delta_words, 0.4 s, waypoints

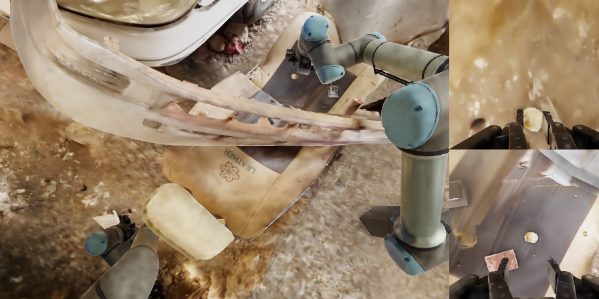R 301 1153 560, 10 99 12, -98 8 19, 50. L -402 1410 -82, 9 99 10, 13 9 -99, 25. Camera 1433, 0 98 19, 100 0 0

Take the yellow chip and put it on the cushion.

R left 1 up 142 near 11 tipnear 6 tipleft 1 close 1 L left 6 up 154 near 17 tipaway 2 close 25
